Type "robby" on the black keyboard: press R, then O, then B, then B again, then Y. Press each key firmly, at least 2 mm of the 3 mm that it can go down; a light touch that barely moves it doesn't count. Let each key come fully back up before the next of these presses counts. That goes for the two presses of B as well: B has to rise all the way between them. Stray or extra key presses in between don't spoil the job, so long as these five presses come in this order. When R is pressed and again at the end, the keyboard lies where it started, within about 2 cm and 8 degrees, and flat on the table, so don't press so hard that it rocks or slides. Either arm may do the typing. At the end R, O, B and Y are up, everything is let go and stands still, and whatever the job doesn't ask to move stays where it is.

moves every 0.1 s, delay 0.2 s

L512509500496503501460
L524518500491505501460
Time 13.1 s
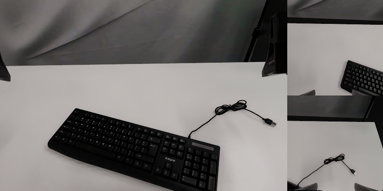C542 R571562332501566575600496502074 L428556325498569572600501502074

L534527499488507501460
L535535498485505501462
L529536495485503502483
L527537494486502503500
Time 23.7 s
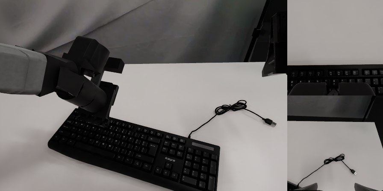C542 R571562332501566575600496502074 L477605333520585549594498466000

L496513499497500503500
L495514499497499503500
L495514499497499503500
L495514498497500503500
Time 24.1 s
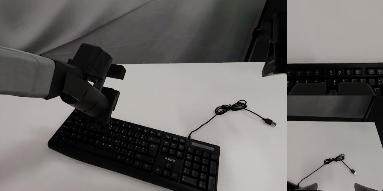C542 R571562332501566575600496502074 L476609333518587546594498466000

L498491502502500500500
L500468507508500497500
L500454507508500497500
L500441506507499498500
L499451505505499499500
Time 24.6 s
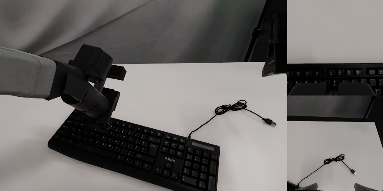C542 R571562332501566575600496502074 L476608333518587546594498466000

L498467503503499500500
L494485498
L493494494
L494493496
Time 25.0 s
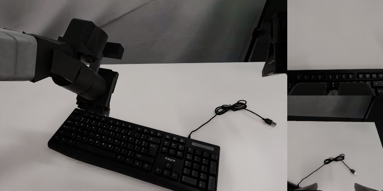C542 R571562332501566575600496502074 L478596336521583552594497466000

L495492498
L496491500
L498490501
L500490503
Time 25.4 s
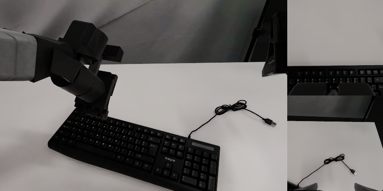C542 R571562332501566575600496502074 L477597334520585549594498466000

L500492504
L501497503
hold
L500502500
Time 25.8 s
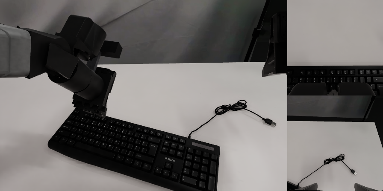C542 R571562332501566575600496502074 L476594334519584551594499467000

L500502500
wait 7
L498488496500501500540
L496474491500501500540
L495463487500501500540
L495455487501500499540
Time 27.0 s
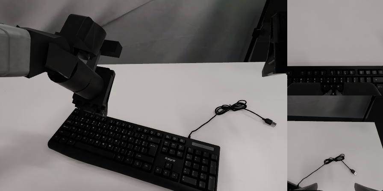C542 R571562332501566575600496502074 L476594334519584551594499467018

L497466490501500499528
L497484490499501501517
L497499491496500502500
L497505491496500502500
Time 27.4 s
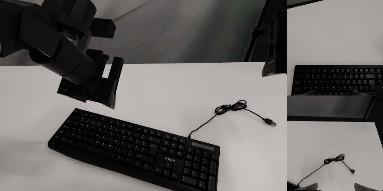C542 R571562332501566575600496502074 L475582333521581554594498467075

L498503494497500502500
L499502496
L499502497
hold
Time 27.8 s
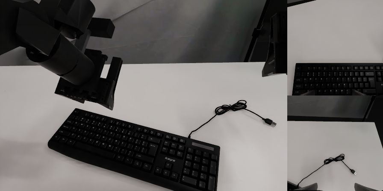C542 R571562332501566575600496502074 L475582331520583553594498467075

hold
hold
hold
hold
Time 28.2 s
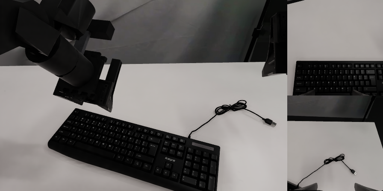C542 R571562332501566575600496502074 L474582330519584551594499467075

hold
hold
hold
hold
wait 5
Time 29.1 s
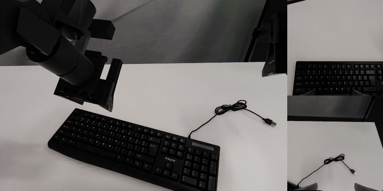C542 R571562332501566575600496502074 L474582331519584551594499467075

hold
hold
hold
hold
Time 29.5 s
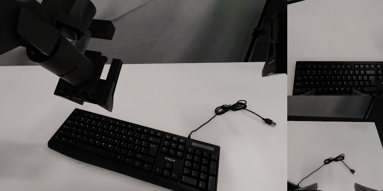C542 R571562332501566575600496502074 L474582331519584551594499467075

hold
hold
hold
hold
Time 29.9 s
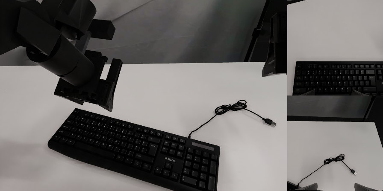C542 R571562332501566575600496502074 L474582331519584551594499467075

done
